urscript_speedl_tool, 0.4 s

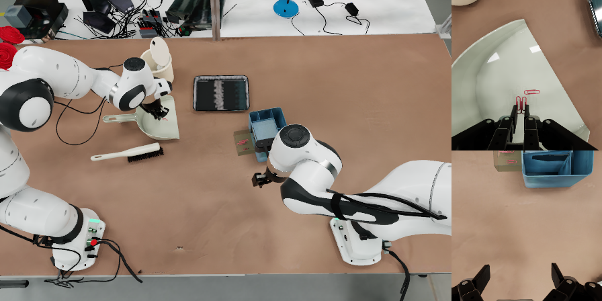R 162 955 308, 1 100 0, 98 -1 20, 88. L -302 1094 658, 0 100 1, 93 1 -36, 14. Camera 1141, 0 91 41, 100 0 0

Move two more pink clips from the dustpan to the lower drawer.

speedl(in_tool([0.000, 0.000, 0.000, 0.00, 0.00, 0.00]), a=5) # right
rq_move(0) # right
speedl(in_tool([-0.001, 0.001, -0.001, -0.01, -0.01, 0.00]), a=5) # left
rq_move(255) # left
